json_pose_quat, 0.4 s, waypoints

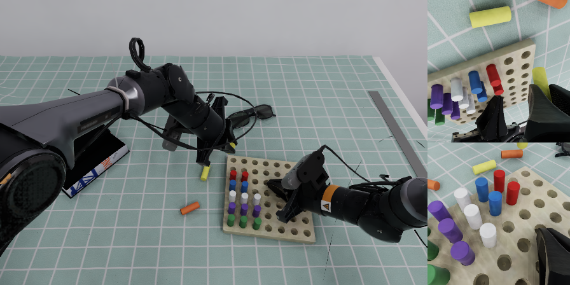R 331 -114 25, 58 60 -55, 71 -70 -1, 0. L 393 -16 86, 11 -53 -84, 92 -27 29, 12. Camera 25 32 554, 63 -2 -78, -2 -100 2
{"right": {"position": [0.331, -0.114, 0.025], "rotation": [0.187, -0.813, -0.339, -0.435], "gripper": 0.000}, "left": {"position": [0.393, -0.016, 0.086], "rotation": [0.261, 0.790, 0.544, -0.110], "gripper": 0.012}}

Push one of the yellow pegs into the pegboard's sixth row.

{"right": {"position": [0.329, -0.115, 0.022], "rotation": [0.184, -0.818, -0.343, -0.423]}, "left": {"position": [0.387, -0.041, 0.081], "rotation": [0.202, 0.754, 0.596, -0.187], "gripper": 0.000}}
